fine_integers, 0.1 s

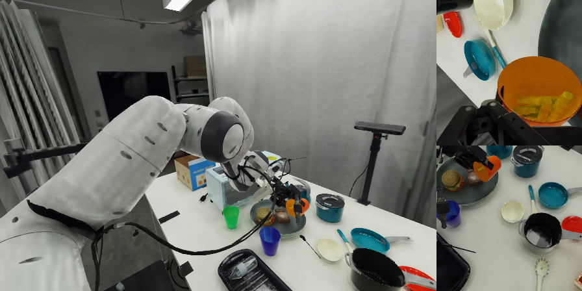R 745 89 97, 38 -64 -67, -8 70 -71, 73. Camera 125 -281 602, 52 81 -28, 82 -56 -8
74500,8877,9716,-3216,25864,-10638,7283

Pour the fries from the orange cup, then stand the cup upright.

73748,9195,9604,-3171,26063,-10966,3252
